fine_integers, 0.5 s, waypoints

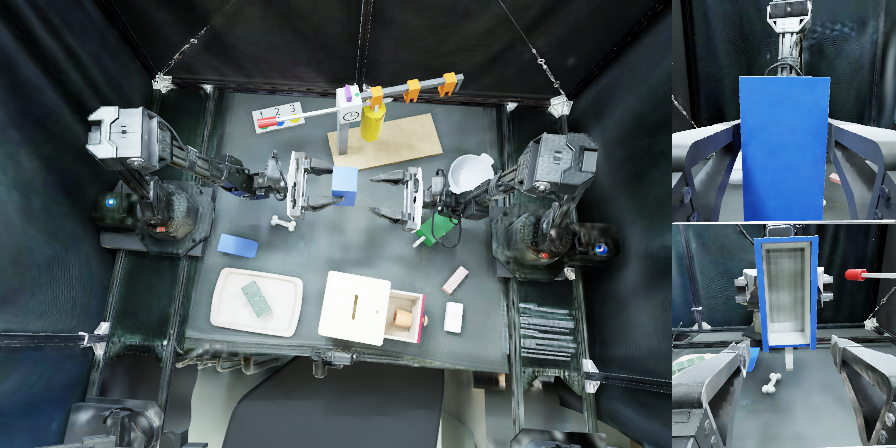R 46 -44 187, 0 97 25, 100 0 0, 64. L 46 35 235, 1 -97 25, -100 -1 0, 54. Camera -275 21 1054, 27 2 -96, 7 -100 0
4632,-4392,18709,-10164,-10228,-13205,6386,4588,3467,23490,10230,-10183,13277,5351

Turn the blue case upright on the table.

4724,1361,20168,-10013,-10295,-13232,6500,4617,3474,23534,10214,-10143,13309,1334
